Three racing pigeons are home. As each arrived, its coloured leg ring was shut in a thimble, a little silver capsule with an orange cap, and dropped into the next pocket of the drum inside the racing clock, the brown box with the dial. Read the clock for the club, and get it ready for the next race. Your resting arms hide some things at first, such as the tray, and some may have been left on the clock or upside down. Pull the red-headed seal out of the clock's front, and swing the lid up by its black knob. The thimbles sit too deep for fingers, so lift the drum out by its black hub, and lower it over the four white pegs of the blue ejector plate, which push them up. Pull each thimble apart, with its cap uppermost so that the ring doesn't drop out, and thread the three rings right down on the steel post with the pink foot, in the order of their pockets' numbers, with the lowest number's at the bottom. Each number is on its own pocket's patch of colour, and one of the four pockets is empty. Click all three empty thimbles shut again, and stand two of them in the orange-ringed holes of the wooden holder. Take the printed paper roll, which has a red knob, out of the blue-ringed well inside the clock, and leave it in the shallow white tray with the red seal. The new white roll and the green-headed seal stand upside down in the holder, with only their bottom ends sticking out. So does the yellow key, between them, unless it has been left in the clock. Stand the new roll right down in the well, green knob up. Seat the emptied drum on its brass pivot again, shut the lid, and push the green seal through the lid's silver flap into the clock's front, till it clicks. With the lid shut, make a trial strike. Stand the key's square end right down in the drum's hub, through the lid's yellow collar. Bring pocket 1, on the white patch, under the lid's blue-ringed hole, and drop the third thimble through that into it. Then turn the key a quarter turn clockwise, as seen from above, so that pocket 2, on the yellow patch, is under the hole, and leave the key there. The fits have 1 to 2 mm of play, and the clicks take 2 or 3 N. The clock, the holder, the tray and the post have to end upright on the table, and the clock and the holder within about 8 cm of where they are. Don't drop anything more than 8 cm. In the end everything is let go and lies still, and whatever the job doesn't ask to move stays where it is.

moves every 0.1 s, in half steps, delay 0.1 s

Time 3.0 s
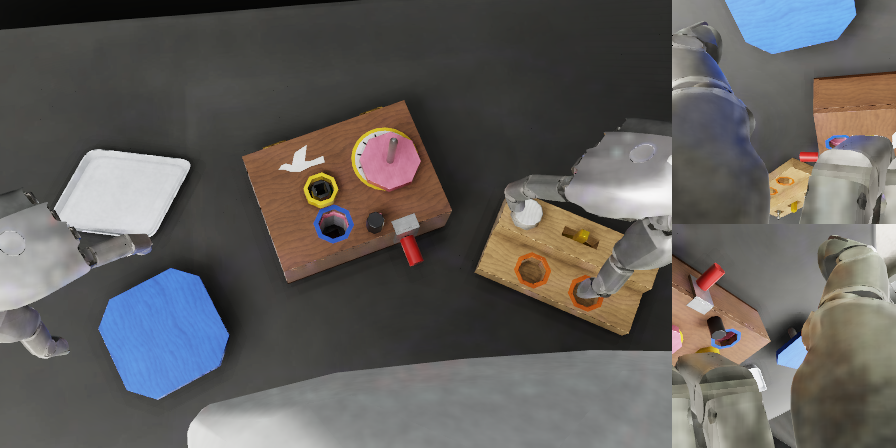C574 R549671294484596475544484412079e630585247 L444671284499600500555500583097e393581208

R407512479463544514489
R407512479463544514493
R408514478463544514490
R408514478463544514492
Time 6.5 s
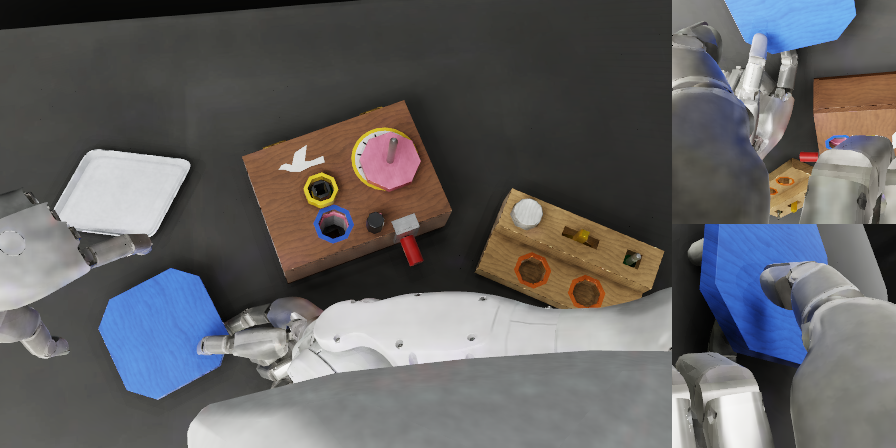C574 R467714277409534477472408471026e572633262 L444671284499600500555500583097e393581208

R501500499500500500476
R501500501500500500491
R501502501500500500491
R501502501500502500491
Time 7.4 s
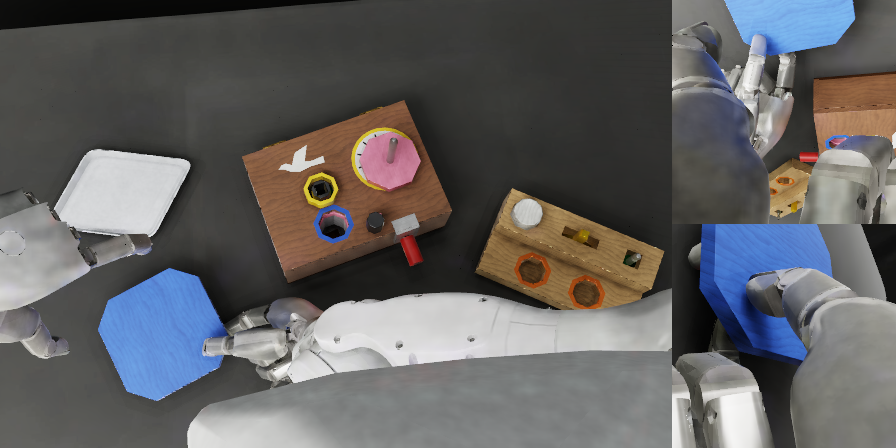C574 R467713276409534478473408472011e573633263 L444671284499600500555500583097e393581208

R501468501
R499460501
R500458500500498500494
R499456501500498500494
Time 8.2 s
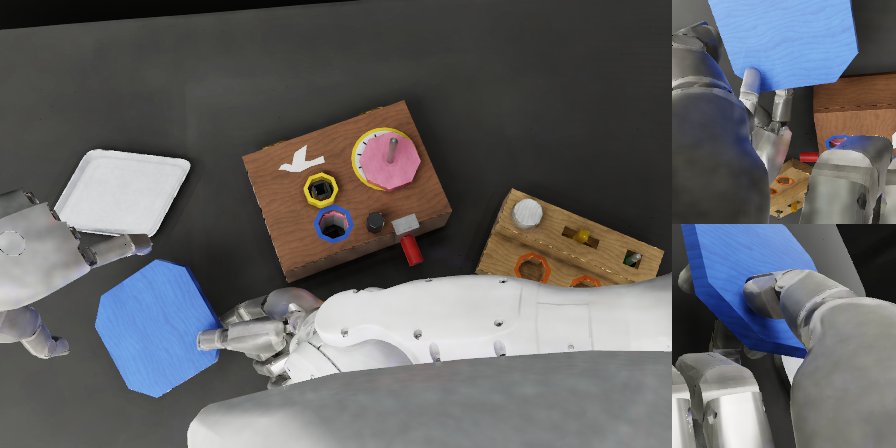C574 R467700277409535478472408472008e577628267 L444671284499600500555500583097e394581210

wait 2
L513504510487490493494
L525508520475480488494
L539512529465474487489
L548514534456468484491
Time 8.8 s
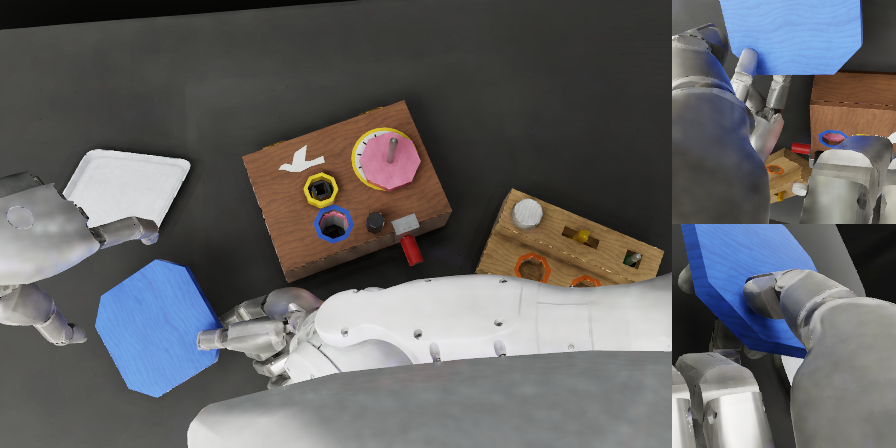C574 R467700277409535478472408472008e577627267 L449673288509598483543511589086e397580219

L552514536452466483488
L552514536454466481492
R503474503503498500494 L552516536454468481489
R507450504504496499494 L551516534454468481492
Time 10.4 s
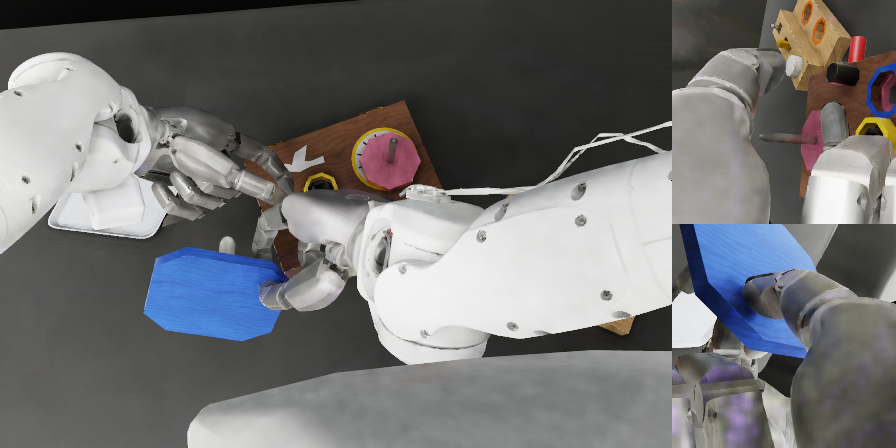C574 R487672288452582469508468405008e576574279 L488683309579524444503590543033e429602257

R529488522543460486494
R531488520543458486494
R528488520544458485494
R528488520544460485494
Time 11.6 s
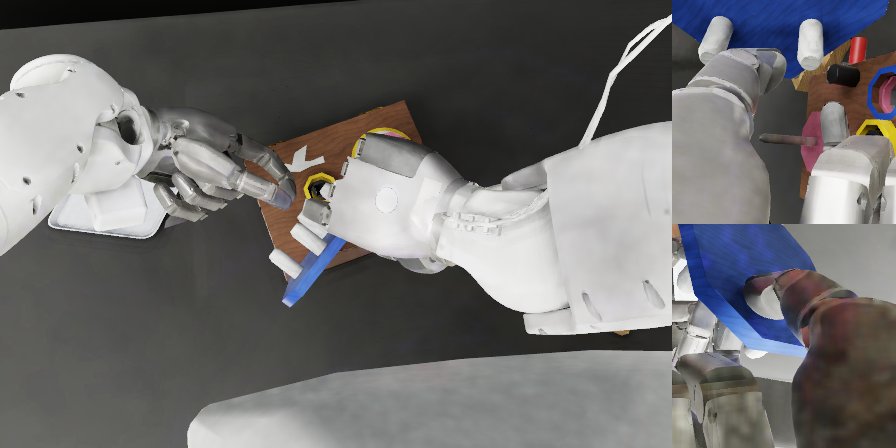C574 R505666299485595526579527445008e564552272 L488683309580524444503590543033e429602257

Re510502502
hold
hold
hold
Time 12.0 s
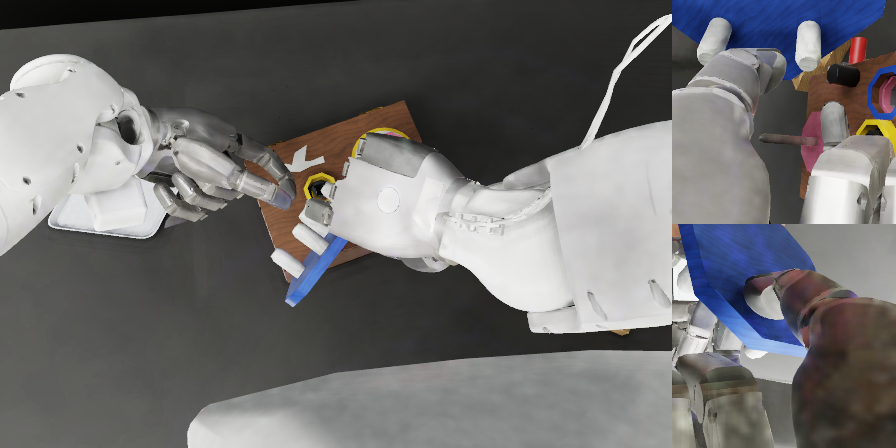C574 R505666299485595526579527446008e565552272 L488683309580524444503590543033e429602257

L514504492500498500500
L528508483501496501500
L530510482
L528508483
L517504489
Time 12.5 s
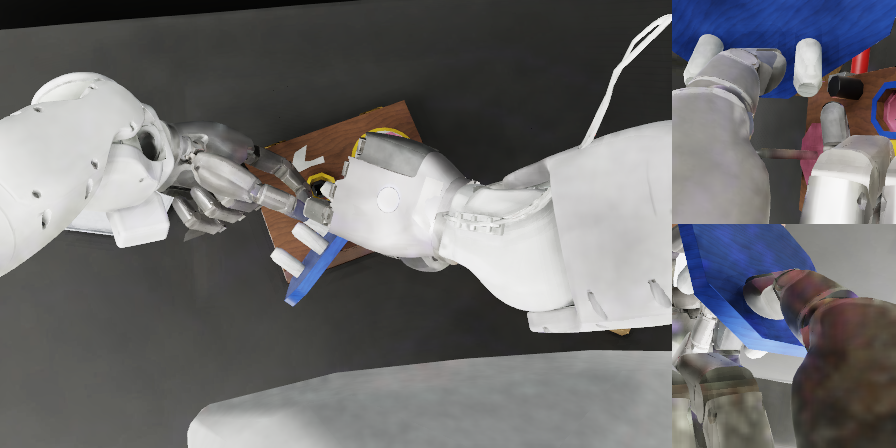C574 R505666299485595526579527446008e565552272 L495685306580525446501590544033e428602256

L503502497
L500500500500500500468
L501500499501500499468
L501500499500500500489
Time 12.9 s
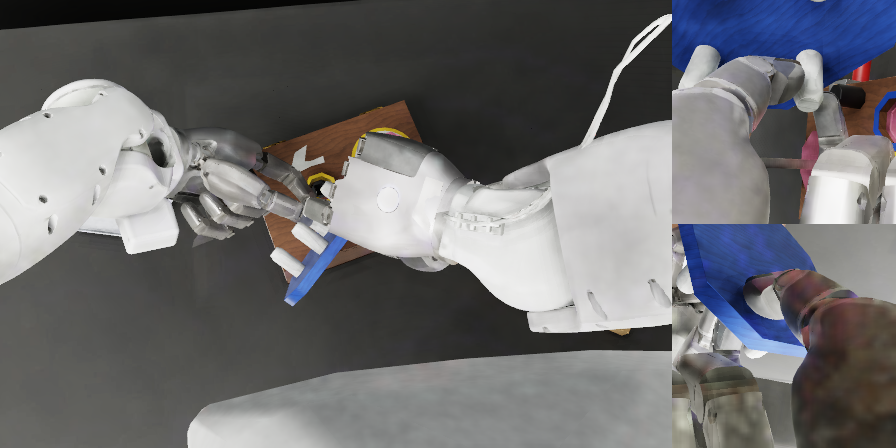C574 R505666299485595526579527446008e565552272 L495685306581525446502590544013e428602256

L499500499500502500489
L499500499500502500489
hold
hold
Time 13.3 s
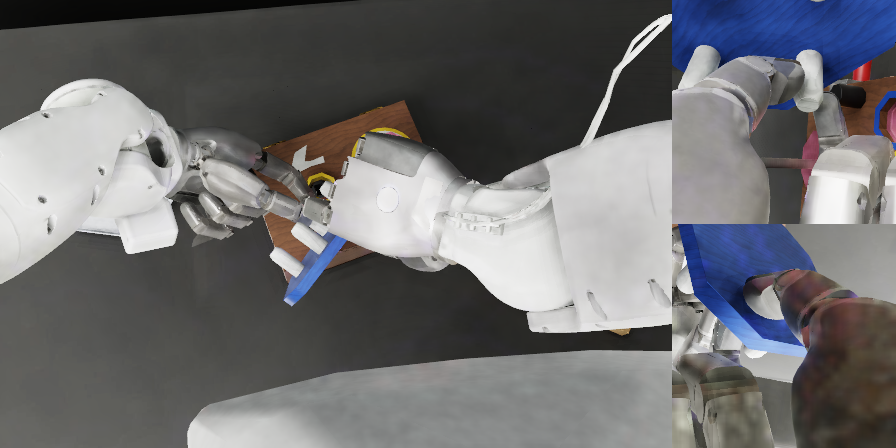C574 R505666299485595526579527446008e565552272 L495685306580525446502590544013e427601256

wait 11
R500500500500500500528 L490504493513506507490
R500500500500500500528 L478508486522514514490
R501478496500502500518e540492498 L463510480532520522490
R506458489e554478489 L461510477544524524490
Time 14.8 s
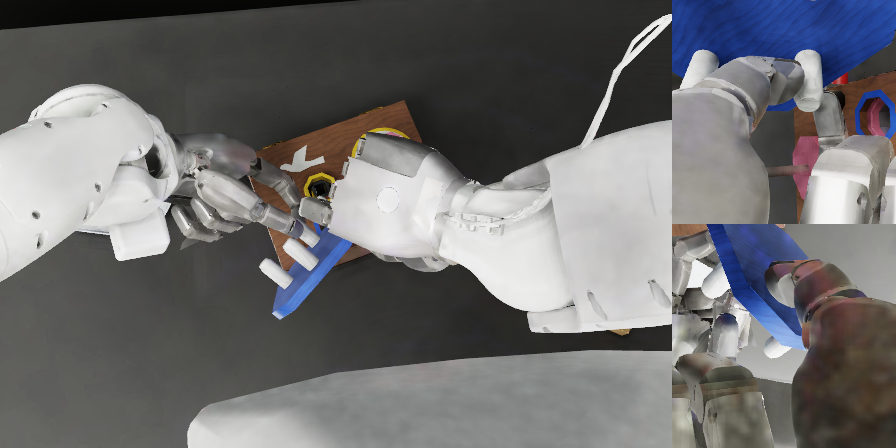C574 R505664298486595526579527445032e567551271 L490687302570542443498582558013e424597255

R526460492497500500500 L455510477545526526490
R541466491494500500500 L455510477546526527490
R572494499486504500500 L456510476546526527490
R599518507480506500500 L455510474546526527490
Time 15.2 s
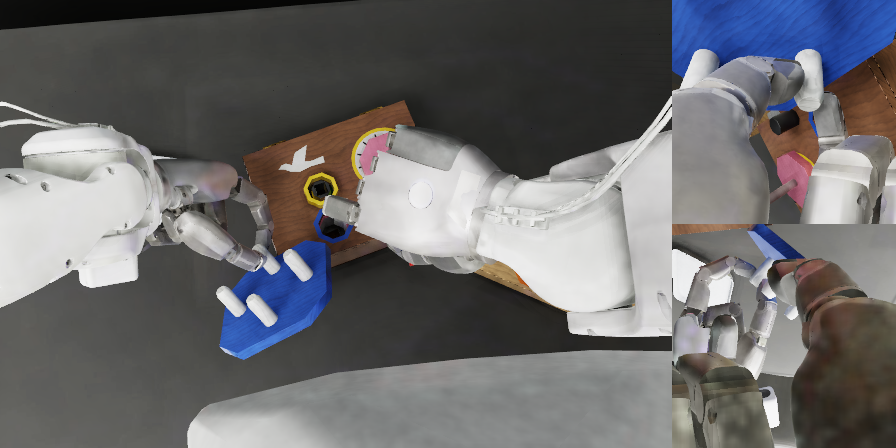C574 R518660297487597519579522442032e581547268 L479691295542578453499552586013e416588249

R606524508479508501500 L455510474546526527490
R607526510479506501500 L456510476545526526490
R609526508477506500500 L456512476545526526490
R607526507477508500500 L456514473545526529490
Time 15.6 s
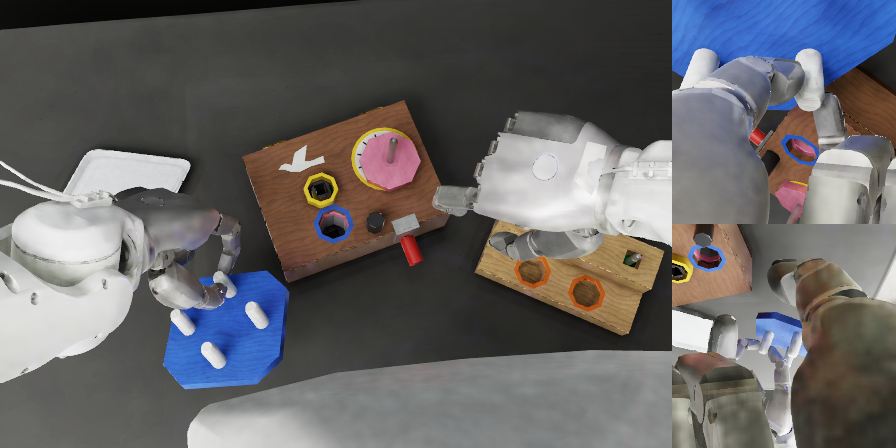C574 R542665299488599503576511435032e595550265 L469694288515597479511520597013e412584245

R605526507480506500500e564528485 L462526476538522524490
R600526505480506500500e560530486 L468538478532518519490
R581522505483506500500 L479544481520512512490
R562516503486504500500 L489544489510506504490
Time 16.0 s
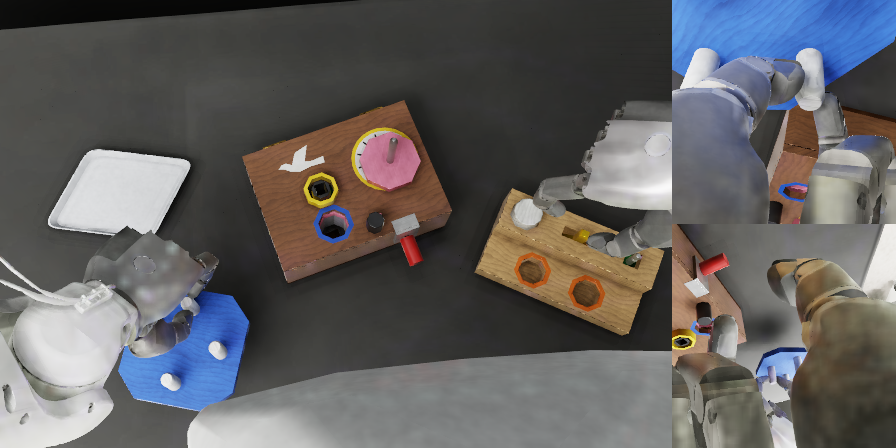C574 R560670300488599491573502432032e604554263 L463701285501600497521503598013e411585245

R531508500494502500500 L496544496504502501490
R506502500 L500544497
L501524499
L501504499
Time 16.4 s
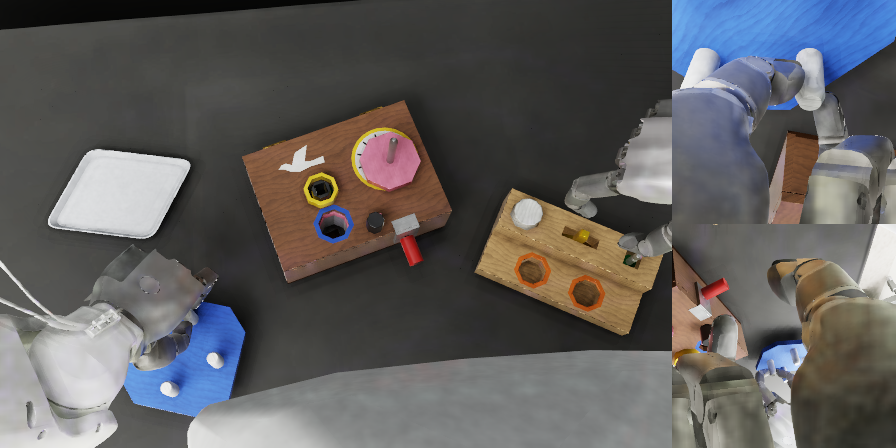C574 R565671300488599488572500431032e607556263 L462709284500600499522501597013e414591247

L503498500
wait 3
L501516501504504501490
L503534503508506503490
L504530499506504503490
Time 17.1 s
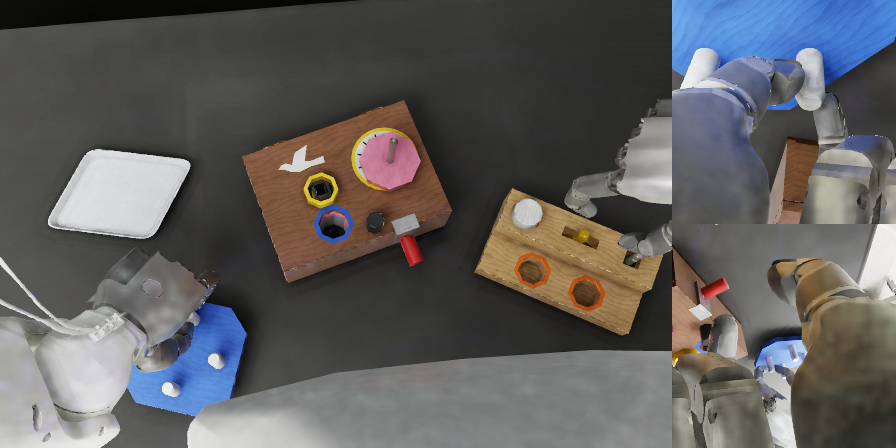C574 R565671300488599488572500431032e607556263 L462714284498600502525498597013e415593248

L503520497
L501508501
Le492506491
Le492504491
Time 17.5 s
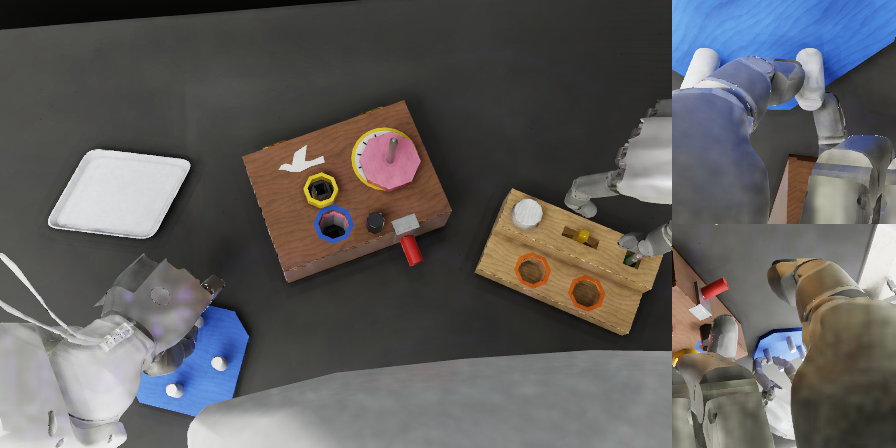C574 R564671300488599488572500431032e607556263 L463715284498600503525497597013e416596249

hold
hold
hold
L500500500499500499522
L500500500499500499522
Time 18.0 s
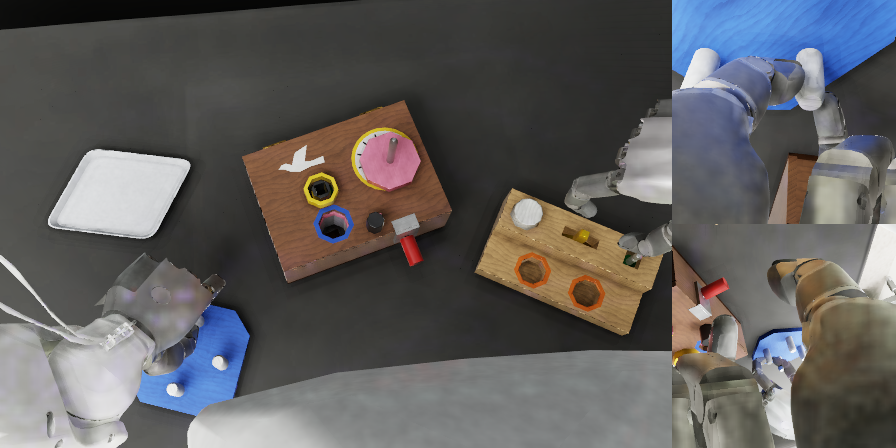C574 R564671300488599488572500431032e607556263 L463715284498600502525498597014e415596248

L500500500500500500516
hold
hold
hold
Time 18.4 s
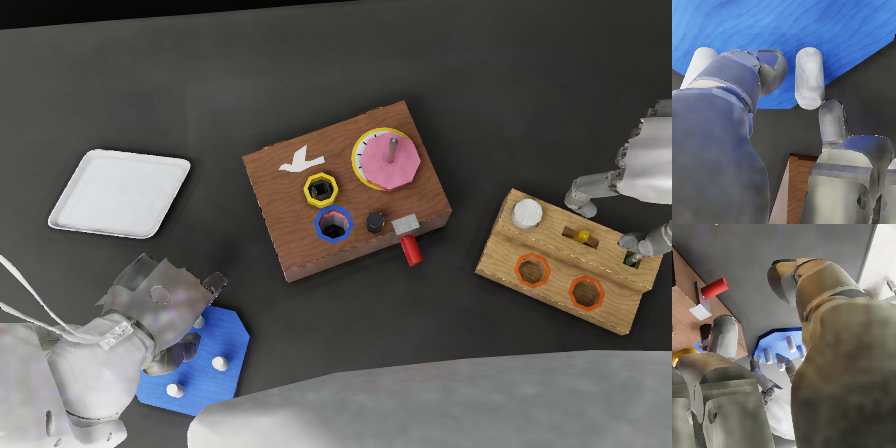C574 R564671300488599488572500431032e607556263 L462715284498600503525498597030e415595248

hold
L500484500
L500470500
L499458501
L499448501
L500444506e471468470
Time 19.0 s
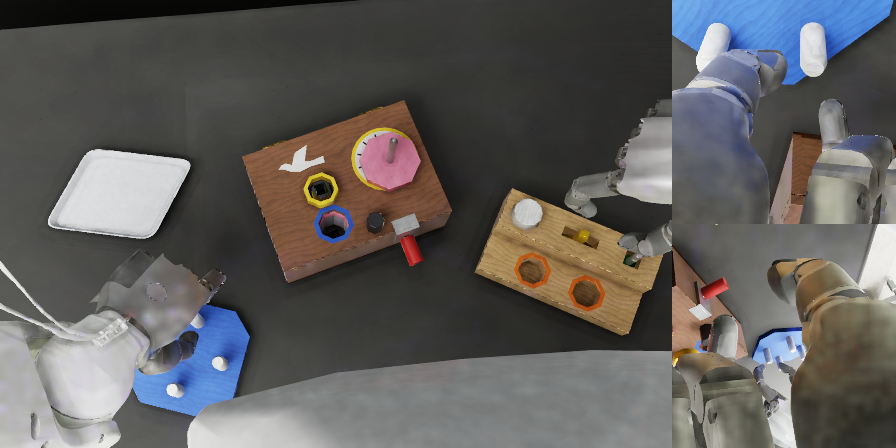C574 R564671300488599488572500431032e607556263 L463706284498600502526498597030e412590245

L504446507e472474469
L518422519
L535396530500502500500
L564428557499504499500
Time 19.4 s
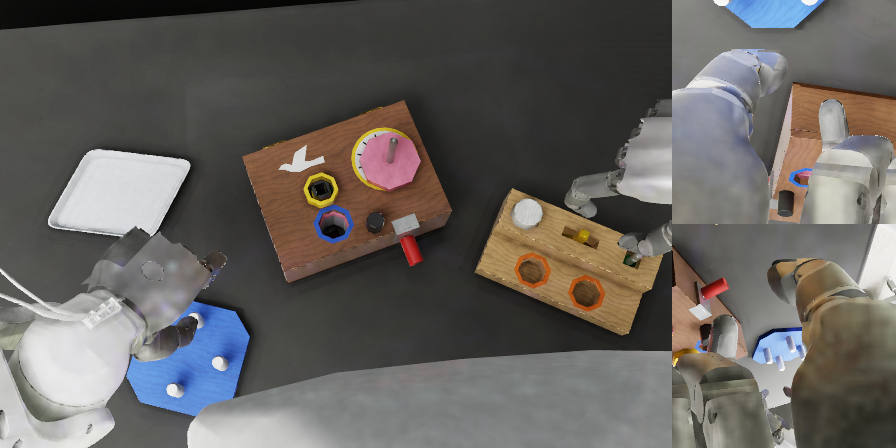C574 R564671300488599488572500431032e607556263 L467689287498600502526498596030e410583244

L588468576
L601488575499504499500
L602496576
L604498575497506500500
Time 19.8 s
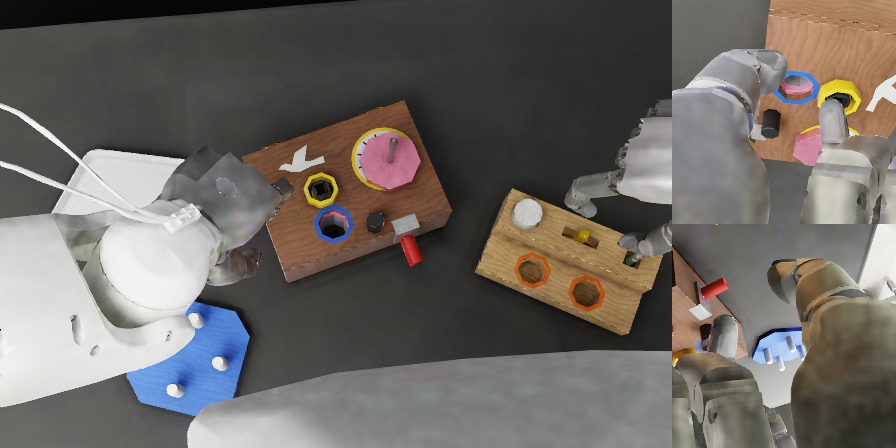C574 R564671300488599488572500431032e607556263 L487685305499600502527498596030e422582254

L605498573497506500500
L604496572499504499496
L603496570
L583498556499504499500
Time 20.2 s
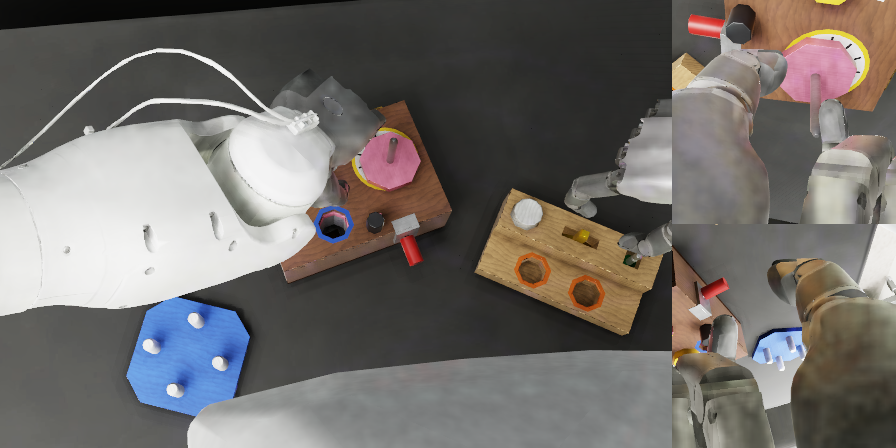C574 R564671300488599488572500431032e607556263 L511683324500600501530499595029e441587264

L565500543
L534500523
L511500500
hold
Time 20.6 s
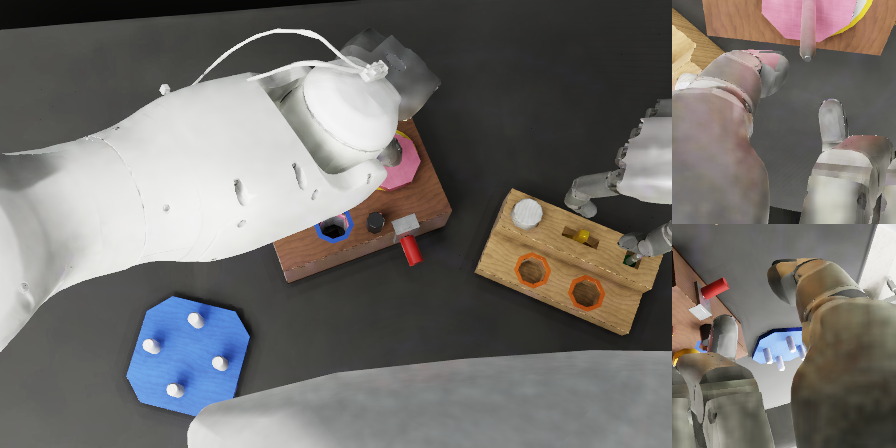C574 R564671300488599488572500431032e607556263 L517683328500600501532499595029e449590266

hold
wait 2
L500516500
L499530499
L500528497
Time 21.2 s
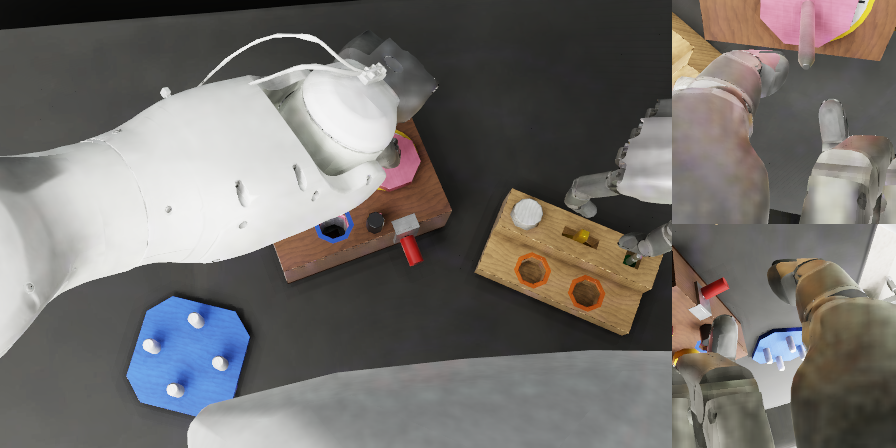C574 R564671300488599488572500431032e607556263 L517687328500600500531500595029e450592266

L501522499
L503526500
L501528499
L503516497
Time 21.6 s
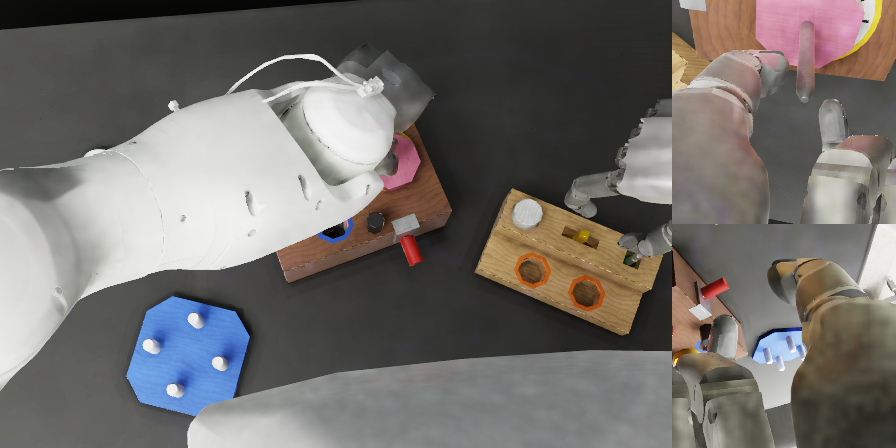C574 R564671300488599488572500431032e607556263 L517692328500600500531500595029e451595266

L501504499
L503500500500502500472
L503500500500500500472
hold
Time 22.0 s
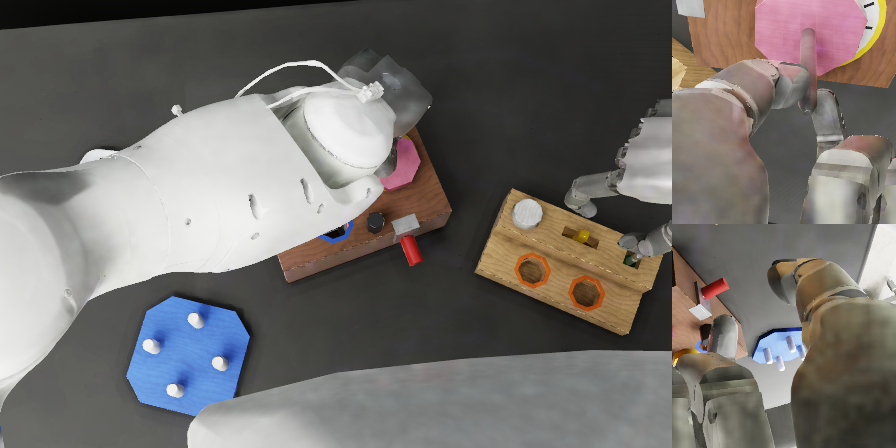C574 R564671300488599488572500431032e607556263 L517692328500600500531500595007e452596266

L500502500500500500495
L500502500500502500495
L501500499
hold
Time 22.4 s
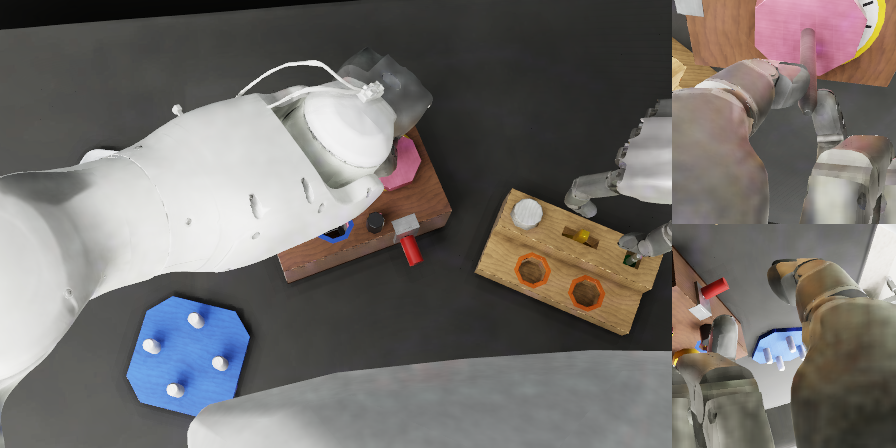C574 R564671300488599488572500431032e607556263 L517692328500600500531499595007e451595266

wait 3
L499488499
L500474500
L494464500
L490460496
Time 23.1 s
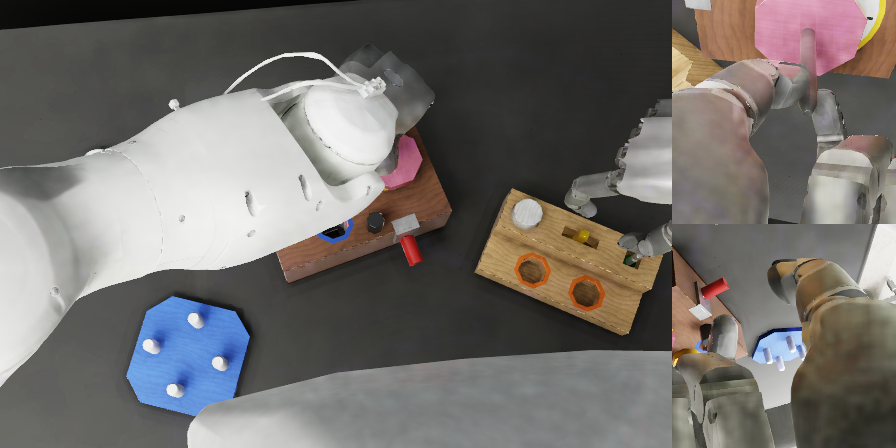C574 R564671300488599488572500431032e607556263 L517688327500600500532500595007e448592266

L456478478
L427496460
L404504451
L395504444500502500495
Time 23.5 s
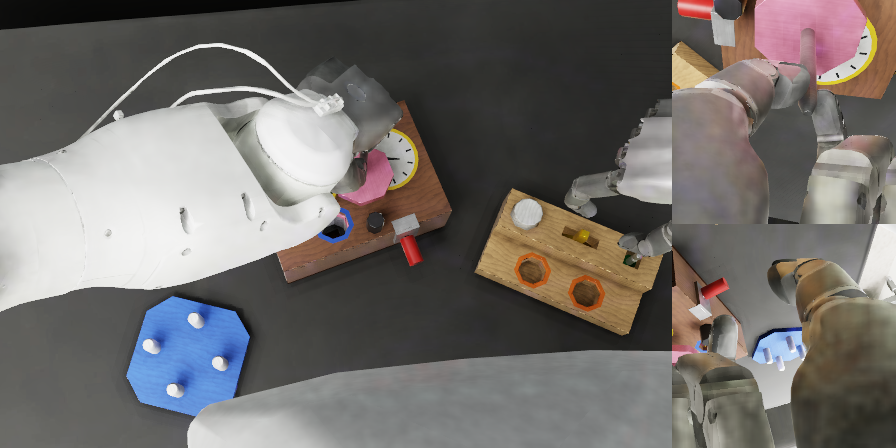C574 R564671300488599488572500431032e607556263 L504686318500600500533500595007e437587262

L390504442
L393504442
L395504441501500499495
L395504441
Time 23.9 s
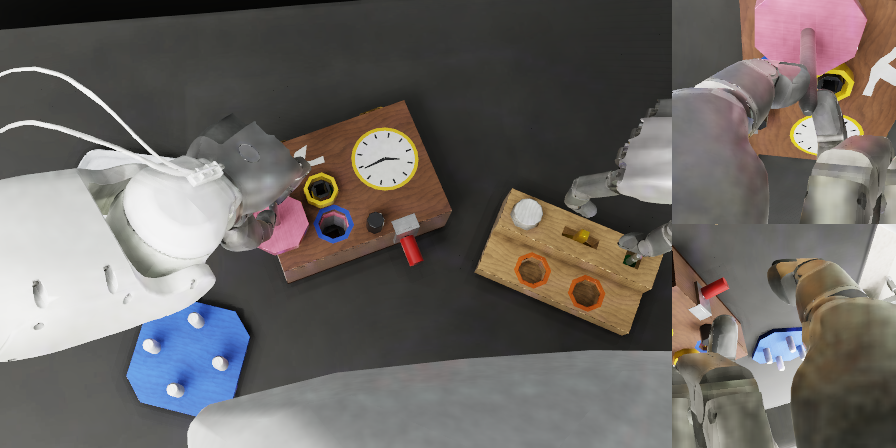C574 R564671300488599488572500431032e607556263 L477688303500600500534500594007e417581250

L395504441500502500495
L393506439
L393506439
L396504440501500499495
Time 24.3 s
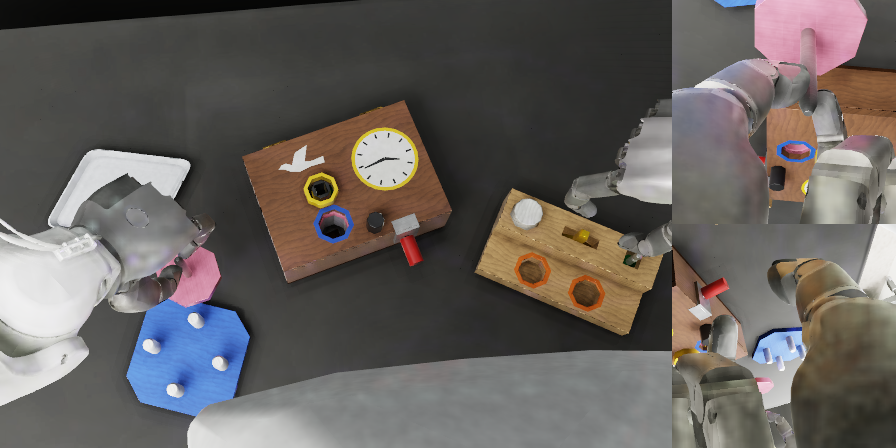C574 R564671300488599488572500431032e607556263 L454689289499600500536500593007e404579233

L396504440
L396504440501500499495
L403504444501502499495
L407504448
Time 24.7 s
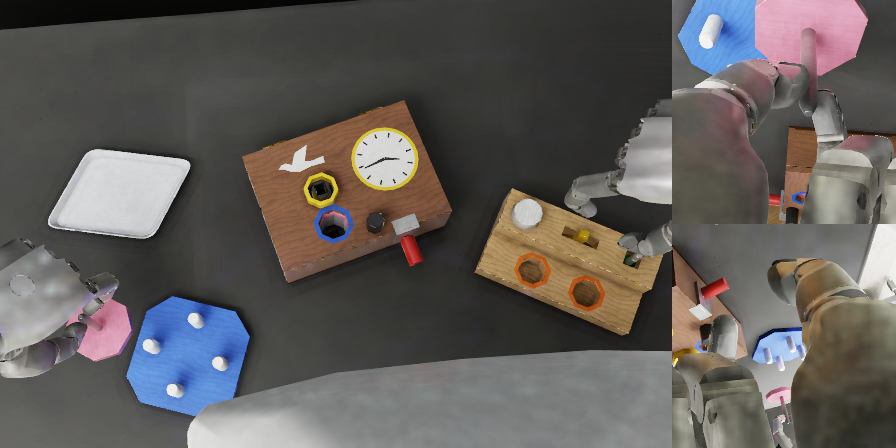C574 R564671300488599488572500431032e607556263 L432691275500600500538500593007e396579216

L434514464
L461524480501500499495
L476534484
L485540487
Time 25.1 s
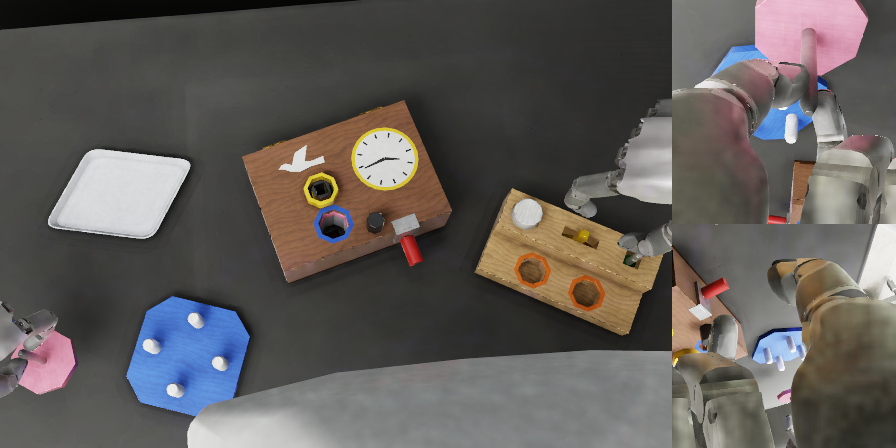C574 R564671300488599488572500431032e607556263 L423697271500600501538499592007e394582212

L493544493
L499544499
L501526499
L503508497
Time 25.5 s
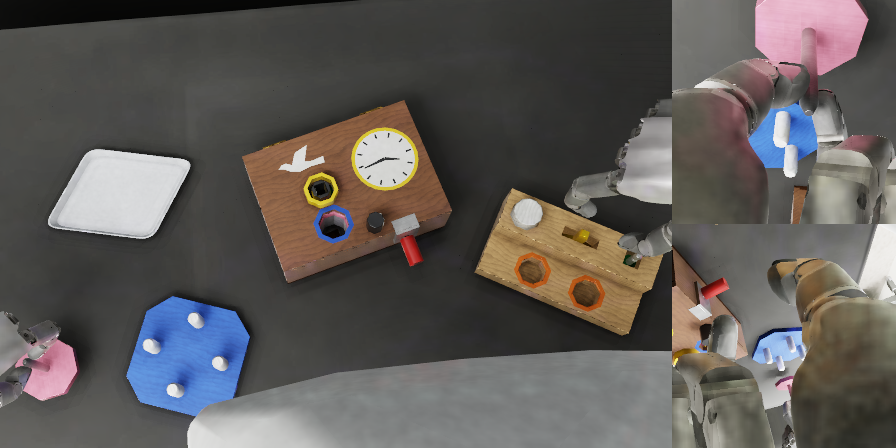C574 R564671300488599488572500431032e607556263 L423703270500600500538500592007e396584217

L500500500
hold
hold
L499516501503502500495
L500532500506504500495
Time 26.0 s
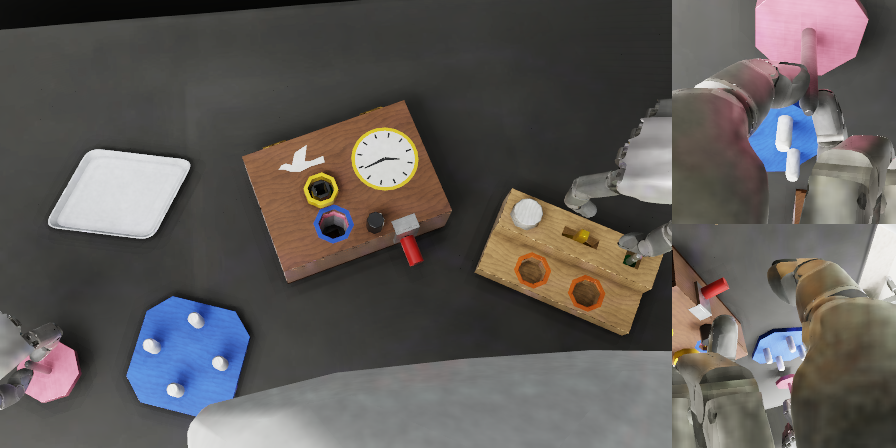C574 R564671300488599488572500431032e607556263 L423706270500600502539498592007e396586220

L503530497
L501520499
L500510500
hold
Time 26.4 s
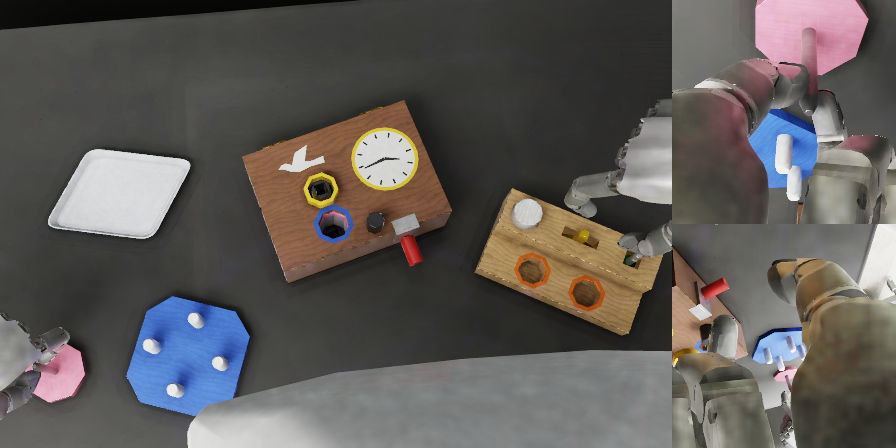C574 R564671300488599488572500431032e607556263 L423710270500600502540498592007e397588223

hold
hold
R479514504500496503523 L500498503500500500522
R457528508503494506523 L501500501500500500522
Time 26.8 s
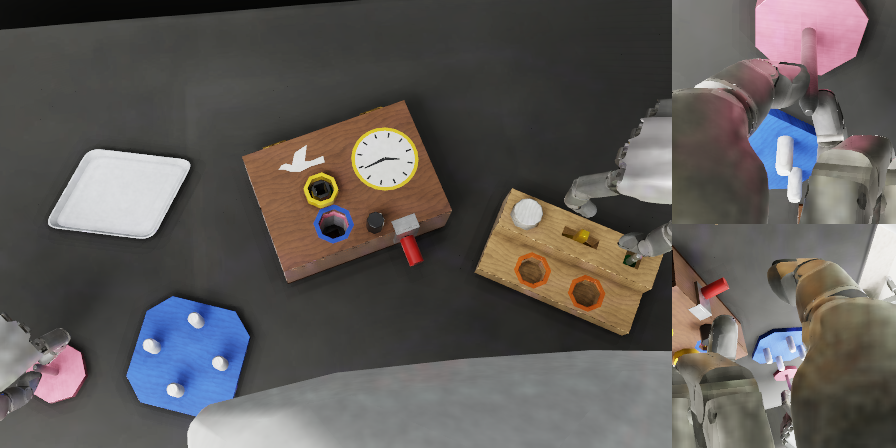C574 R561673301487599489574502432049e604560266 L423709270500600503540498592016e397587222

R438558511506492506540 L500486500500500500514
R425580515507488507537 L499472499
R446602505503490506524 L499458501
R473618498500494503510 L501450501
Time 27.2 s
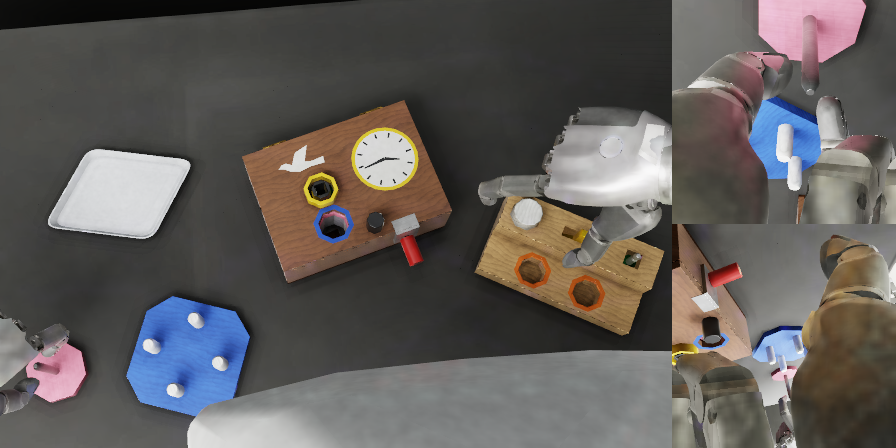C574 R549688305483598492577508437091e599572273 L423704270500600502540498592024e396585220

R487596496e491594514 L520464509501504501500
R492570494e504572501 L538478516501508501500
R500536497 L575490525503516503500
R501510496 L604498535504522504500
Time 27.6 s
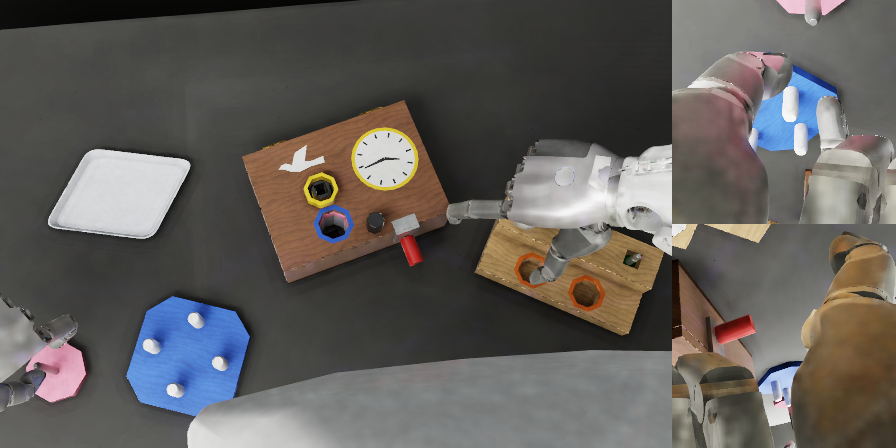C574 R547703304483598492578508438094e596587276 L432698274499600504545497589024e397582220

L614500534501524504500
L614500534501524504500
Re518508493 L616502535501524504500
Re521508490 L617502534501524504500
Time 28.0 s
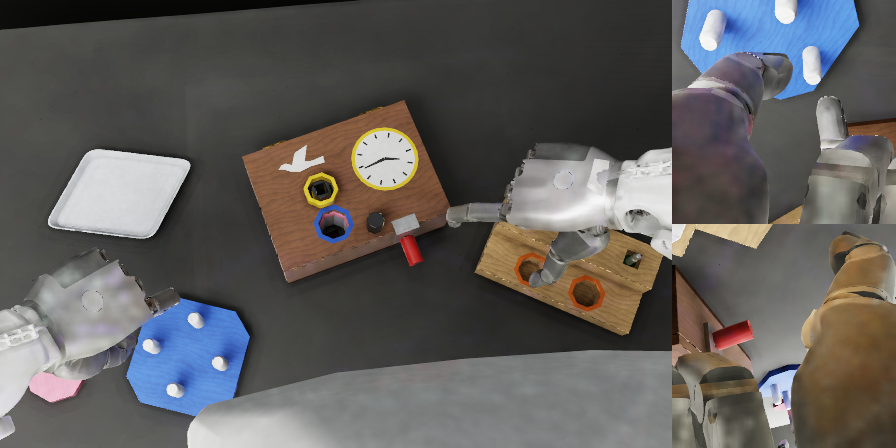C574 R547703304483598492578509439094e597588275 L461698283497600506562497578024e407583239

R503502500 L614500534503524506500
L614500534504524504500
L617502534503524503505
L617502534501524504505
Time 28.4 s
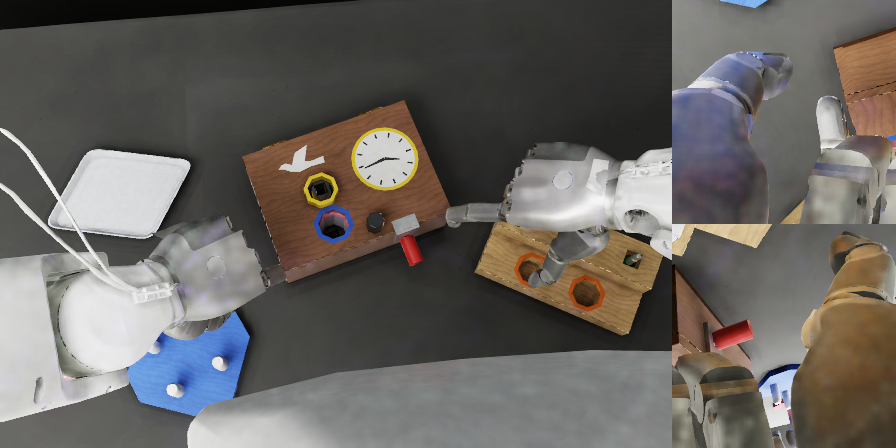C574 R547703304483598492578509438094e599589275 L483698290495599510574497567026e420585252

L617500534503526506500
Re513506493 L617500534503524506500
Re516506493 L616500532501524504500
R504500499 L616500532503524503500
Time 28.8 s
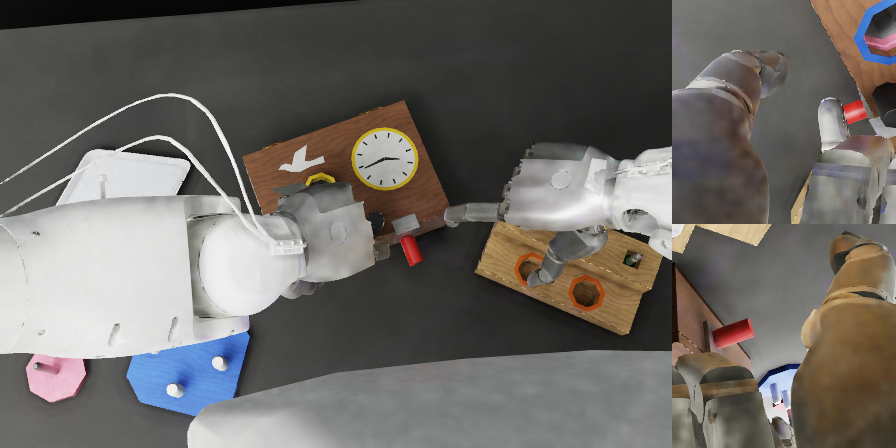C574 R547703304483598492578508438094e600589274 L511698299494599513586499551028e440590263

L587510524503522503500
L559522512501518504500
L538532507501518504500
L527540505501520501500
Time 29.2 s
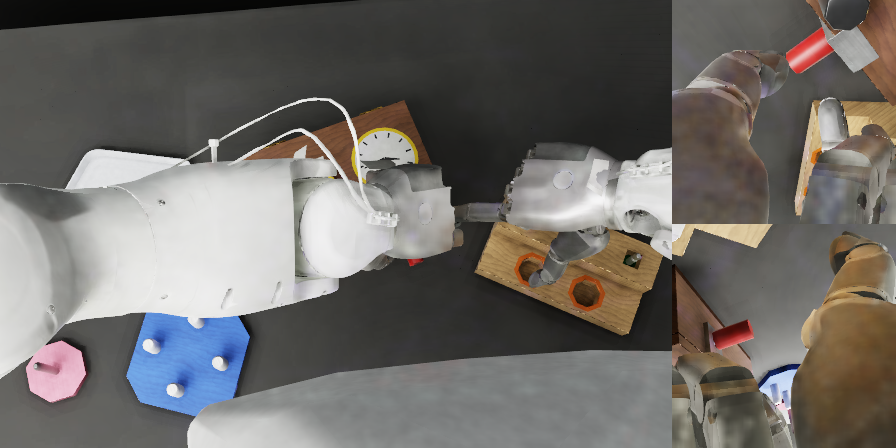C574 R547703304483598492578508438094e601589274 L522702303493599515592500540028e451594266

L514526500501510501500e514530497
L504506496e497512497
hold
hold
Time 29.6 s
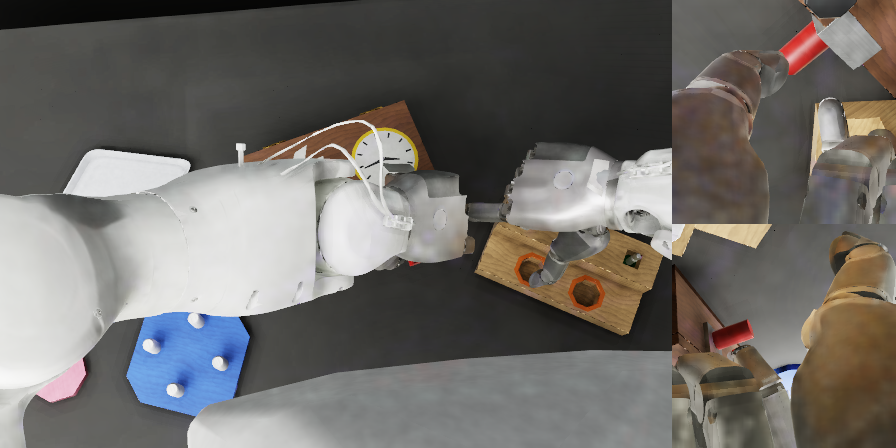C574 R547703304483598492578508438094e600590274 L524705303494598516593500536028e454599266

hold
R499522501 L494516500
R499542501 L492530497503504500500
R497542500 L497532494
R496536501 L500530497
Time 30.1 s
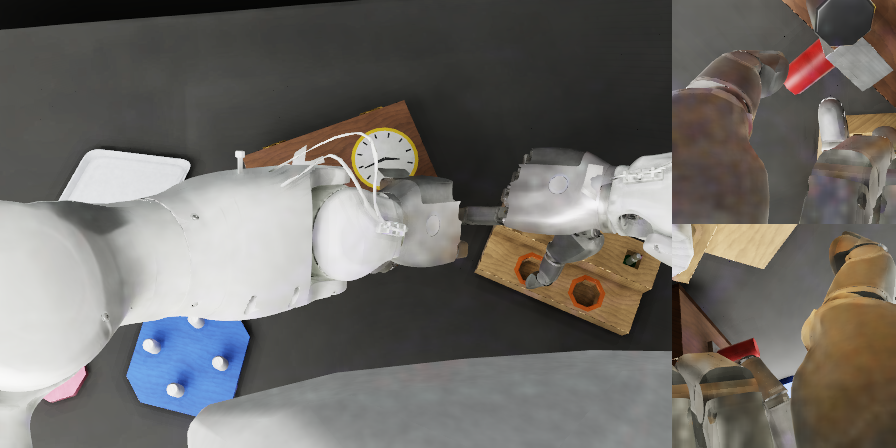C574 R547710305483598492578508438094e598594274 L523709303494598518594500534028e454601266

R496520504 L501518499e496524493
R494506506 L501504499e489516494
R497500506e509508494 L497502500499498501470
Re510506496 L499502499499500501470
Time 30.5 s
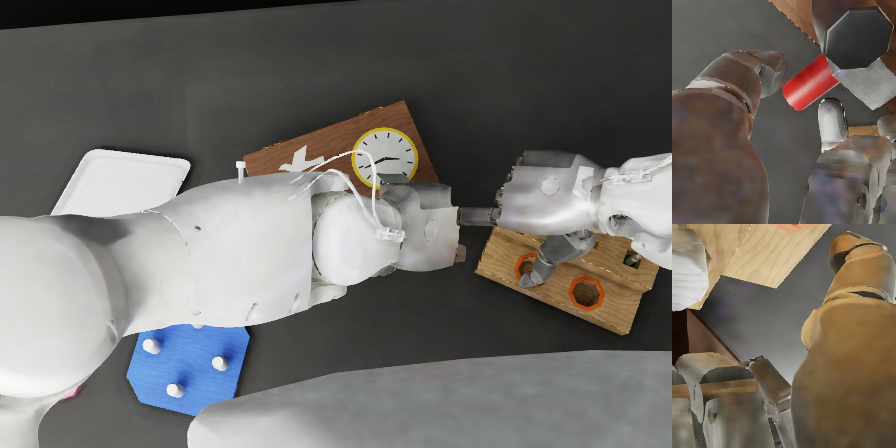C574 R547712306483598492579508439094e597598274 L523712302494598517594500535010e454605265

L499500499500500500492
L499500499500500500493
L499502501500500500493
L500502500
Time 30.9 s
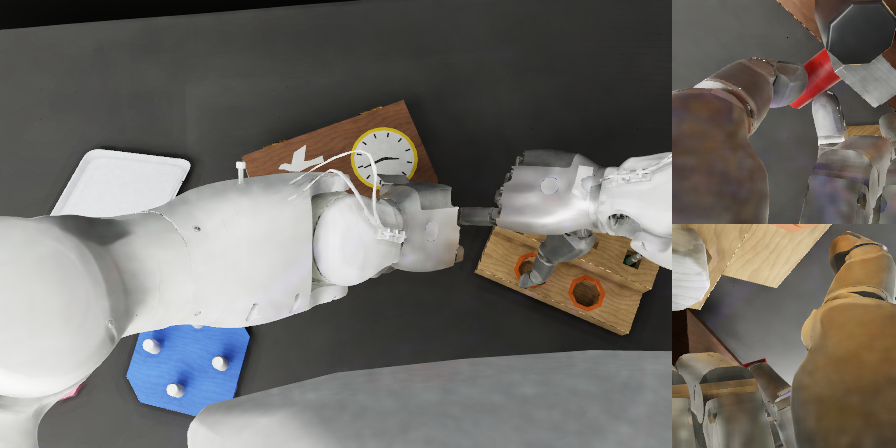C574 R547712306483598492578508438094e598599274 L523712303494598517594500535009e454605265

hold
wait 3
L501500493
L504500487
L506500483
